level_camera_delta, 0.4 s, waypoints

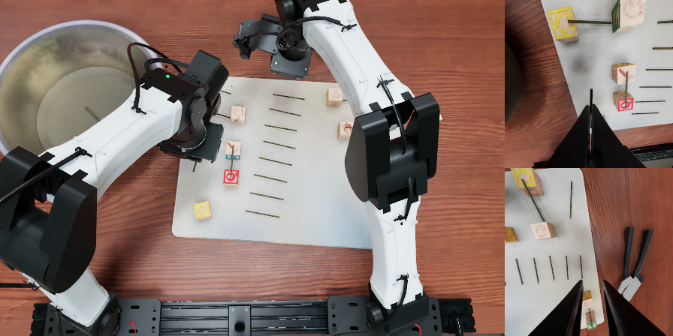R 72 740 452, -7 98 19, 18 -18 97, 26. L -97 777 282, 3 100 3, 97 -2 -24, 3. Camera 856, 1 95 31, 100 -1 0

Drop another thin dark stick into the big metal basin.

R505514495489499496501 L446412533496480502497
